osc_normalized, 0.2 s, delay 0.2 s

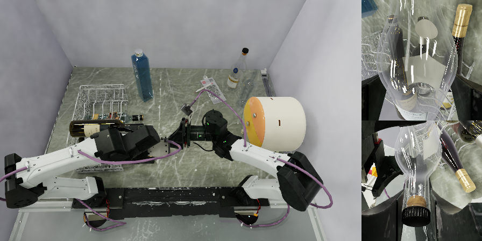R 163 23 207, 8 99 -11, 69 -14 -71, 30. L 168 140 195, 56 -18 -81, -82 -4 -57, 81. Camera -189 1 931, 52 -4 -85, -1 -100 4

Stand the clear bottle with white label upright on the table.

[0.046, -0.084, 0.125, -0.043, -0.054, -0.032, 1.00, 0.032, -0.095, 0.067, -0.139, -0.031, 0.029, 0.08]
